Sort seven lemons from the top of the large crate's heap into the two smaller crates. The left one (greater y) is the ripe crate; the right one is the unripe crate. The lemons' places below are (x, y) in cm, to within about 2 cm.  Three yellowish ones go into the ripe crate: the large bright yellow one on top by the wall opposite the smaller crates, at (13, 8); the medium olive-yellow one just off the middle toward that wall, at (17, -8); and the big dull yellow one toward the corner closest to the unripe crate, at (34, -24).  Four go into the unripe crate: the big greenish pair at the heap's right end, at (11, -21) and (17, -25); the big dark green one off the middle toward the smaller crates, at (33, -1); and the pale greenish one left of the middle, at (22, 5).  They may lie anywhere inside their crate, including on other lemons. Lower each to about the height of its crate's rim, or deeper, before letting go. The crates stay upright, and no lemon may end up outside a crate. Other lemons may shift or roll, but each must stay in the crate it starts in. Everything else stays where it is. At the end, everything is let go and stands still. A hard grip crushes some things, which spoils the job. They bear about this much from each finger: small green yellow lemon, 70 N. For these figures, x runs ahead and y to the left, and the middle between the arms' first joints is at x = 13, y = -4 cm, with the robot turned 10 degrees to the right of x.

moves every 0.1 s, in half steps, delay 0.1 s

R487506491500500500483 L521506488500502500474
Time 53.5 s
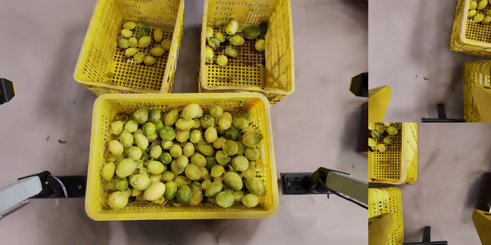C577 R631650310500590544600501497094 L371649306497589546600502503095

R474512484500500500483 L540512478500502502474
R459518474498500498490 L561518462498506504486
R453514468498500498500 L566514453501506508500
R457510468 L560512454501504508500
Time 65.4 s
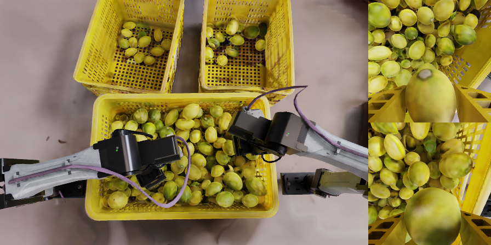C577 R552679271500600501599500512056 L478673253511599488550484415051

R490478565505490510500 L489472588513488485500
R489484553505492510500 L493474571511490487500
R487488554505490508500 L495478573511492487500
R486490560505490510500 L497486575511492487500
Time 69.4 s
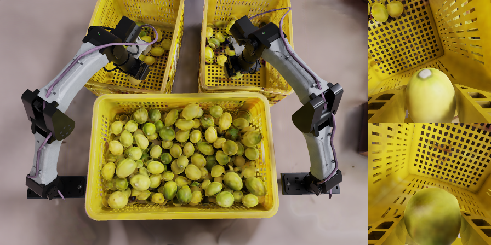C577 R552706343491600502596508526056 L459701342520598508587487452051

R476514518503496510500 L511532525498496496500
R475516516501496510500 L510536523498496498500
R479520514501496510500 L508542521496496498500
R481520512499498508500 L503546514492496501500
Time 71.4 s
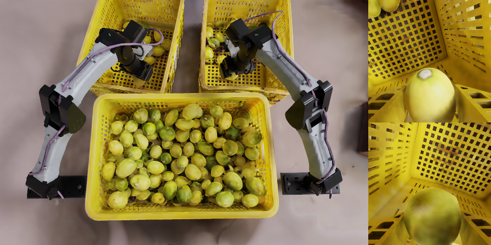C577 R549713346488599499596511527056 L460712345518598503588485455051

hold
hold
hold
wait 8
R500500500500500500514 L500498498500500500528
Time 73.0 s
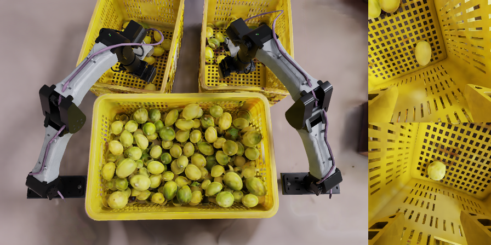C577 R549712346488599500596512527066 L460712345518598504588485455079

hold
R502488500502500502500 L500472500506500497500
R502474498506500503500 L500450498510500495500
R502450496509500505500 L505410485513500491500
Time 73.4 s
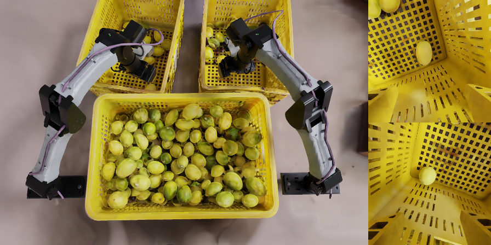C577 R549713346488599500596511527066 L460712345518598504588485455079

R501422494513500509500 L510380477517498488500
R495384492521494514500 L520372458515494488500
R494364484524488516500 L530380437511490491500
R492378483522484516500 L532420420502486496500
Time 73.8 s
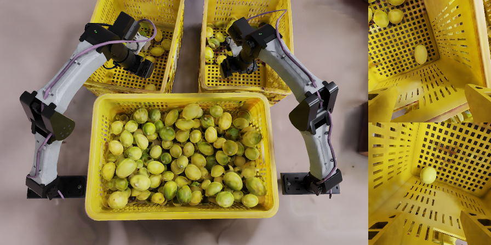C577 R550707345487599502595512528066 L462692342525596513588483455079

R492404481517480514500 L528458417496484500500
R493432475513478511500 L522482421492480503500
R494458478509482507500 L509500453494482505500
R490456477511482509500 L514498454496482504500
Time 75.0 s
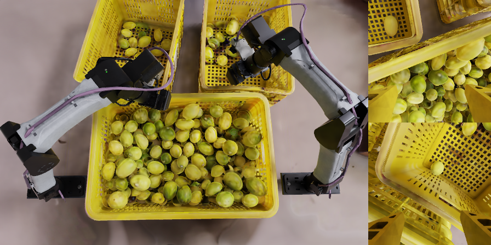C577 R550689334477597508584515552066 L478679307525596512593479470079

R477458466517480514500 L519502450502482504500
R480464458517478512500 L520504440501478506500
R481462468515482513500 L516504456502484504500
R477462468517480514500 L517504452502482504500
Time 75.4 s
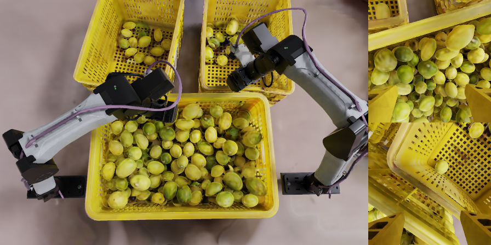C577 R549688328475596510579515559066 L483679297524596512595479476079

R479468466517480514500 L517506448503480506500
R480472456517478514500 L520506442503478506500
R479470466515482515500 L514506456503482506500
R477468468517480514500 L513508452501482506500
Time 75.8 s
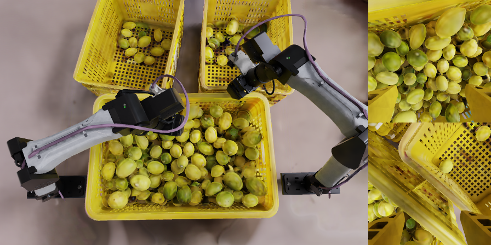C577 R548687323472595511574514566066 L488679286524596512596479482079

R479470466519480514500 L515510450503480508500
R480476456519478514500 L520512442503478508500
R481472466517482512500 L518510458505482508500
R479472470517482514500 L522520456503482510500
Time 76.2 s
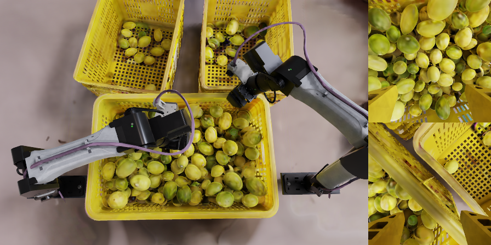C577 R547687318469594512568513572066 L491678277523596513597478488079

R479476470519482514500 L522532456503480512500
R482486458519478514500 L527544449503478514500
R483480468517482512500 L516546462504482516500
R481482472519482514500 L520548458503484514500
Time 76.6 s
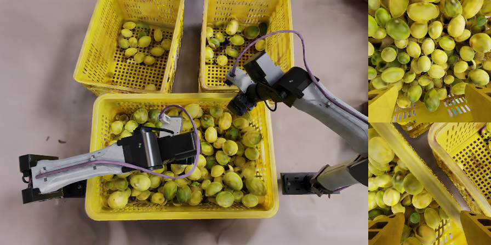C577 R546688311466593514560510579066 L497677265523596513597477494079

R479488474519482514500 L520550458503482514500
R482498462521480514500 L525556451505478514500
R481490474517484512500 L519552466505482514500
R484496479517488512500 L515568466506486516500
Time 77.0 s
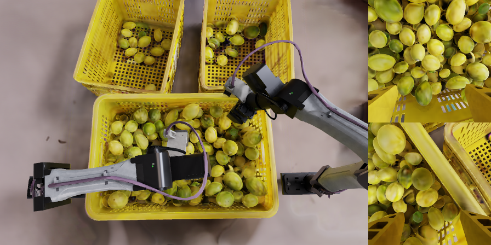C577 R545691305463592515553508584066 L501681256522597514598478500079

R487502487517492512500 L512576477505488514500
R492512481515492511500 L512580483507488513500
R492508481513492509500 L513582485507490513500
R489492493513496511500 L509572493509492513500
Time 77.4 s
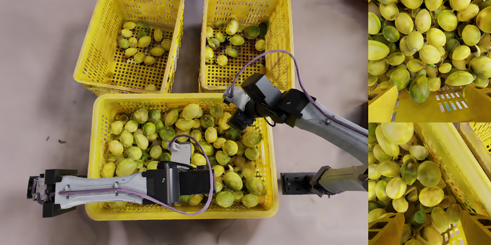C577 R545695301461591515549507587066 L504686249519597513598480504079

R490490499513498511500 L506572499507494513500
R494492501511498509500 L503570508509496513500
R496496498511498507500 L501570508509496513500
R498500498509500507500 L501570508509498513500
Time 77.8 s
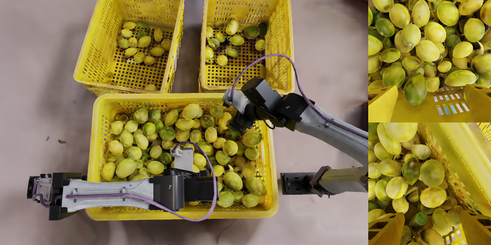C577 R544696301460590516548506588066 L506690246519597514598480506079

R498502498509500505500 L501568510507498513500
R500502498507500505500 L501566508507498513500
R500504500506500503500 L499564508507498513500
R500502500507500505500 L497566506507498513500
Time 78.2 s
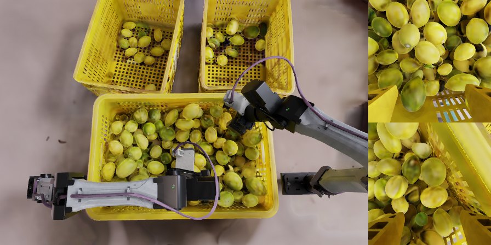C577 R545698300460590516547506588066 L507693246519597514598480506079

R498498500507500505500 L495560507507498513500
R498496500507500505500 L495556509507498513500
R496492502507500505500 L495550509507500513500
R496490502507500505500 L493548511507500513500
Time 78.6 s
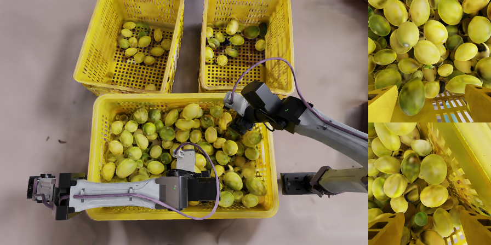C577 R545699299460590516547506588066 L507695246518597514598480507079

R496490502507500505500 L493548511507500513500
R496490502507500505500 L493548511507500513500
R496490502507500505500 L491542509507500511500
R496488500507500505500 L493526507505500508500
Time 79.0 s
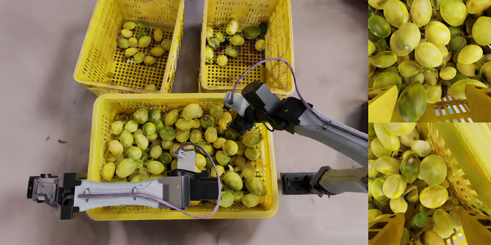C577 R545700300459590517547505588066 L507699246515598515598484507079

R496488500504500504500 L496506504
R498492500 L502494502
L502494500
L502494500
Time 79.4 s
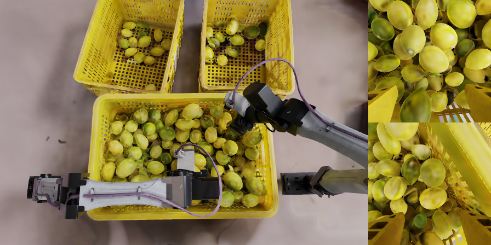C577 R545698300458589519547504588066 L506702247512598517599486507079

L502494498
L502496498
L502496498
L502496500
L500496500
L500496500
L500496500
L500496500
L500496500
L500496500
hold
L500496500
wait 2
R500520498 L504514504
R504542496502500502500 L509532505502500496500
R504568496 L513554509
R506582495 L511566511500500496500
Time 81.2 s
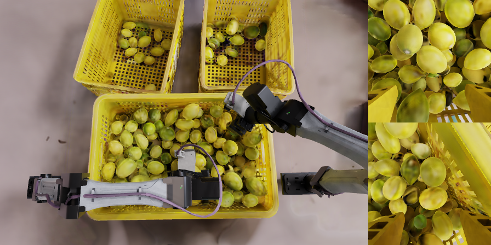C577 R545699300457588519547504588066 L507703247514598517599485507079

R498558502 L517544510501500494500
R491554507 L515544513
R487550509 L515544515
R489554507 L510552517
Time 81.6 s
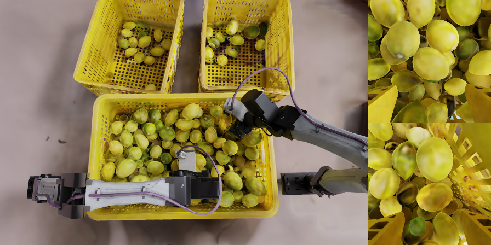C577 R546709298458589519547504588066 L508709247516597517598483506079

R492552505 L504552516
R494544503 L502554516
R494536505 L497556514501500506500
R494536503 L497554512501502506500
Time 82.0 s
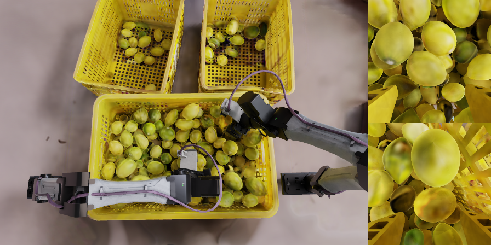C577 R544714299457588519546503588066 L510713248519597518598480507079

R496536502 L495552513501500508500
R498538500 L497550512501500508500
R498538500 L497550512501500508500
R500534498 L497544512501500506500
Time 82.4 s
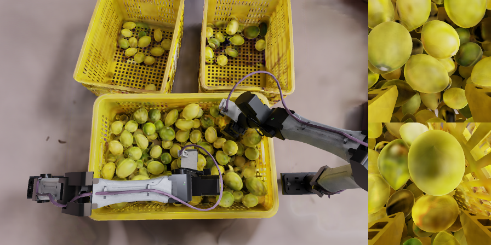C577 R543717300456588520546503589066 L511716248518597518598480506079

R502530498 L495536513
R504526498 L493532511
R506526497 L491532509499500508500
R506524497 L491532509499500508500
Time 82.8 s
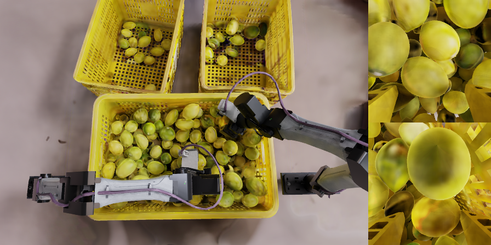C577 R542718300456588520546503589066 L511717249519597518598480506079

R506524497 L491532509499500508500
R506524497 L491528507499500506500
R506522497 L494518503
R508522497 L496508498
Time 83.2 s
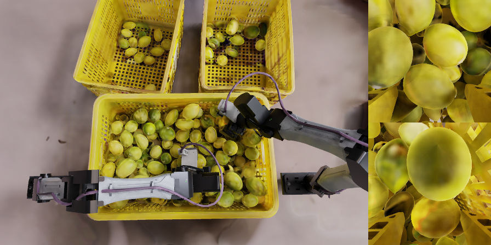C577 R542718300456587521546503589066 L510720250516597518598483507079

R508522497
R508522497
R508520497
R508520497
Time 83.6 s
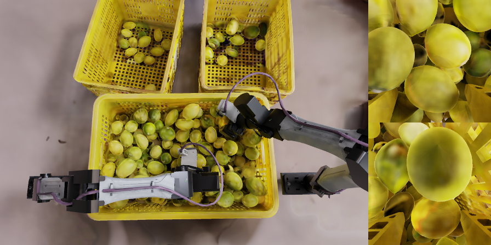C577 R542718300455587521546503589066 L510721250516597518598483506079

R508520497
R508520497
R508520497
R508516497502502498500
R508510497506504497500
R508512497506504497500
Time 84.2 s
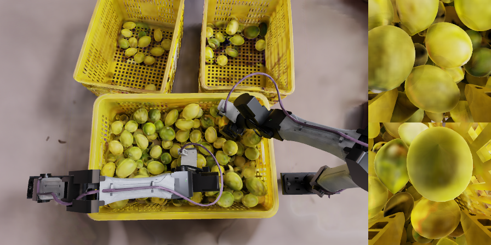C577 R542719300456587522547502588066 L510721250516597517598483506079

R508512497
R504508498
R504508498
R504508498
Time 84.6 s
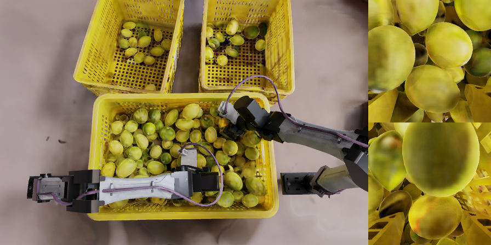C577 R543720300457587524548500588066 L510721250516597517598483506079

R502506498
R502504498
R502504498
R502504498
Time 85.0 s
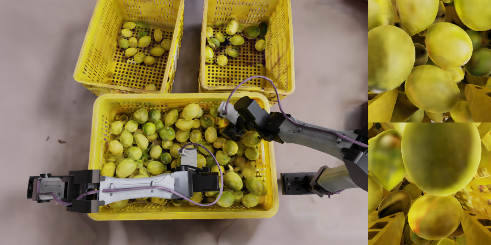C577 R543721300456587524548499588066 L510721250516597517598483506079

R504506498
R504506498
R502504498
hold
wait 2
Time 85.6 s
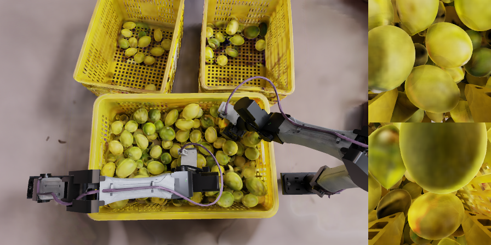C577 R543721300457587524548500588066 L510721250516597517598483506079

R500500502500500500494 L502498500502500500494
R500498500500500500494 L502498500502500500494
R500500500498500500488 L502498500500500500488
R500500500498500500488 L500498502500500500488
R500500500498500500488 L500498502502500500488
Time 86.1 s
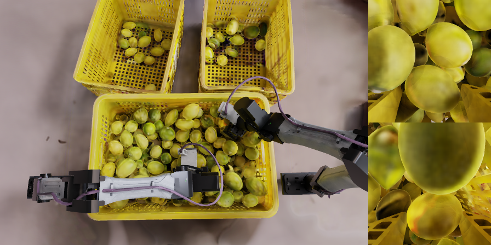C577 R543721300457587524548499588059 L510721250516597517598483506067

R500500498498500500488 L502498500502500500488
R500500498498500500494 L500498500500500502488
R500498498498500500494 L498500502500500502488
R500498498498500500494 L498498502500500502488
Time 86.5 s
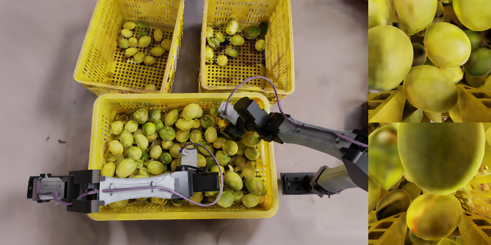C577 R543721300457587525548499588057 L510721250516597517598482506057

R500498498498500500504 L498500500500500502488
L500500500500500500494
L500500500500500500494
L502500500500500500494
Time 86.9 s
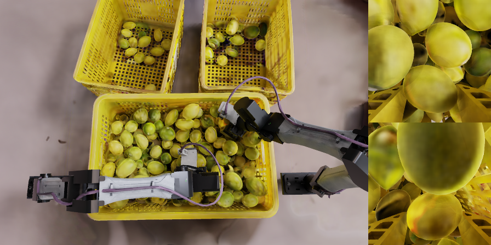C577 R543721300457587525548499587057 L510721250516597517598483506056

L502500500500500500504
hold
hold
L502502502
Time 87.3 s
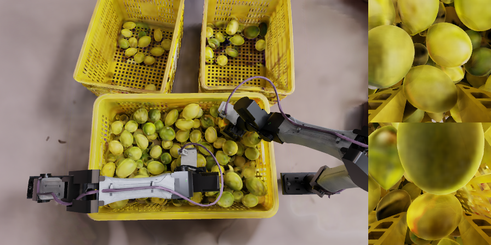C577 R543721300457587524549500587057 L510721250515597517598484506056

L502502502
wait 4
R504484496 L503478492502500496500
R509468491 L504452483
R515440486 L502408480501500492500
R516412482 L500366476501500488500
R509390487 L487336489501496486500
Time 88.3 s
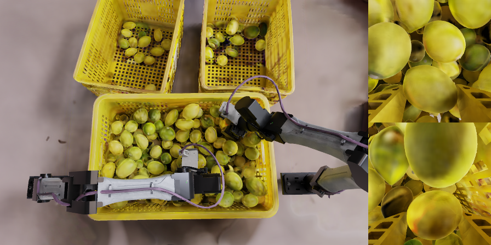C577 R545718298458588522548501588058 L511717249516597517598483506056

R500414498506500503500 L484358498501496488500
R496412500506500501500 L477342512501494486500
R492408503506500503500 L465344528501492488500
R485386510509500507500 L452336545499488490500
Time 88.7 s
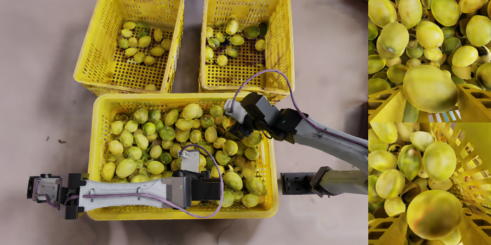C577 R545705297458588521548502588058 L511700247521596517597478505056

R483402512511500511500 L456370541499488492500
R485412512513500513500 L447394549499488492500
R489428509511500511500 L437422550498490496500
R485422514511500513500 L431430559498490496500
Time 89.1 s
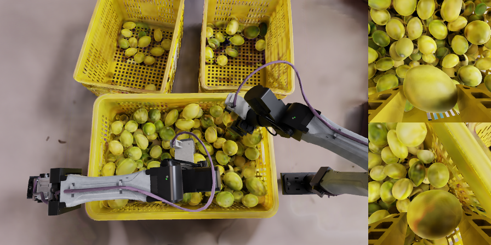C577 R544693297456587521547502588058 L507684254524595518596474511056

R481424516514500515500 L445440550498492496500
R472420525516502517500 L445444550497494494500
R465422530518502518500 L442450548497496494500
R457418536518502518500 L435452557495496494500
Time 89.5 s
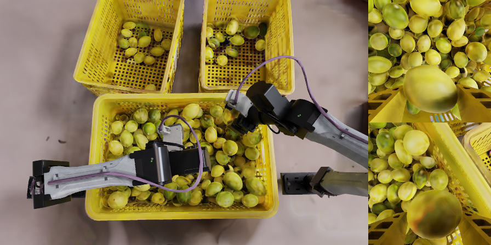C577 R542686298453586522547503588058 L500679264522596520595475517056

R461434532516500517500 L448452547497496490500
R453450537514500515500 L449454549499496490500
R448464539511500513500 L446458547499496490500
R438464546514500515500 L445460556497496490500
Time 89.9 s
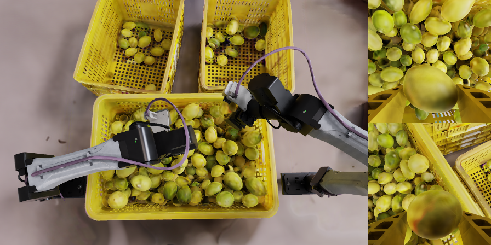C577 R537678302448582525546502589058 L491677273520596520595476522056

R446464542514500515500 L455462549499496490500
R442460542516502519500 L455462551501496490500
R434458547518502520500 L452466547501498490500
R423458556518500522500 L445466556499498490500
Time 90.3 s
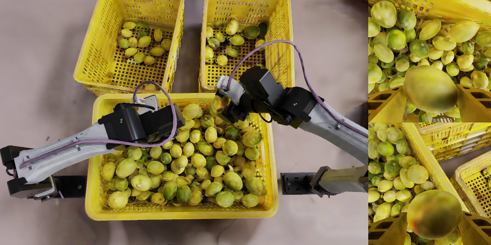C577 R531677306446581525546503589058 L484675283518596520594477526056

R432460549518500520500 L452466547501498490500
R433462551518500520500 L455466549503498490500
R433462551518502522500 L454468547503498490500
R421460556520502524500 L449470555501496492500
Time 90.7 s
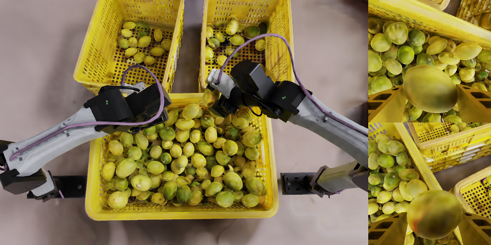C577 R524676311443578526545503589058 L476674293517596521592477530056

R432462549518502522500 L454470547503496492500
R430462549518500522500 L452470547503496492500
R429462551520500522500 L452470545503498492500
R421460556520502524500 L447470553503498492500
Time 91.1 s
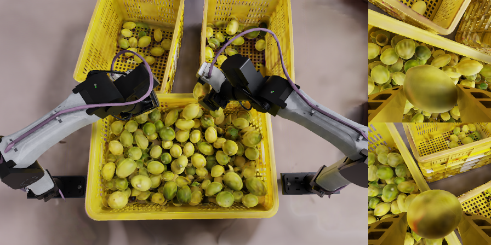C577 R516676316440575528545503589057 L469674303516596521591477535056

R432464549520502522500 L454470547503498492500
R432466547518502522500 L456472546505498493500
R430464549520502522500 L458472546505498493500
R421460556521500526500 L453474557503496494500
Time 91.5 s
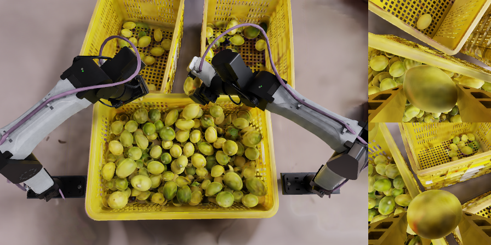C577 R509676321436571530545502589057 L461674312514596522590478538056

R432462549520502524500 L461474550503496494500
R432466547518502522500 L461484552504496496500
R430464549518502522500 L461498552500498498500
R421462554521502526500 L456502561498496500500
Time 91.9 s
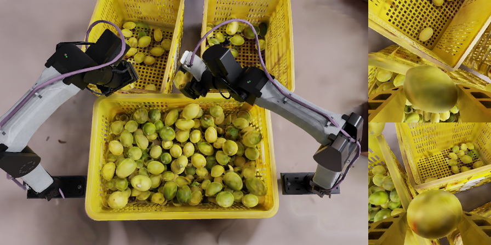C577 R502677326434568531544502590057 L454672321515596525587476542056

R434466545518502522500 L461498552
R436472542518502522500 L461500550500496500500
R432470547518502522500 L461500548500498500500
R423468552521502526500 L454502561500496500500
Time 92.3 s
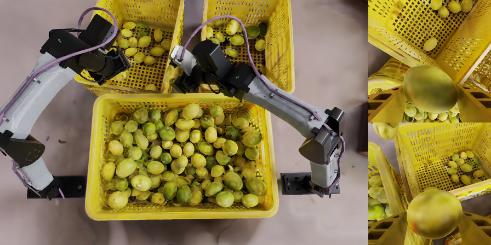C577 R493678332430563533544502590057 L447674331511596525586478546056

R434470545518502522500 L461502550
R438476540518502522500 L459510548496496500500
R436480542518502522500 L460514546496496500500
R428482547520502524500 L457518556496494500500
